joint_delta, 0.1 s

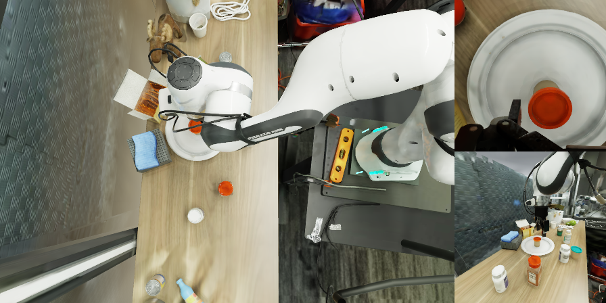R joints 8 19 -5 -115 0 134 -56, 603 29 96, 0 -3 -100, -86 51 -2, 82. Camera 473 254 932, 4 -17 -99, -98 -18 -1

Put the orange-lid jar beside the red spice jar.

R495530510531523498494501
